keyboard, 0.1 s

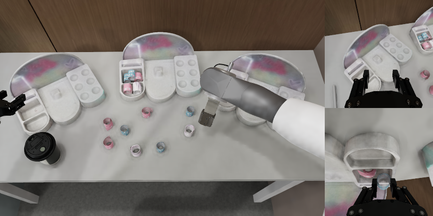R 204 775 495, 25 82 52, -91 0 42, 25. L -396 604 352, 16 56 81, 98 1 -20, 46. Camera 833, -1 89 46, 100 1 0

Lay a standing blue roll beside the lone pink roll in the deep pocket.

R> r1 z15 L> x1
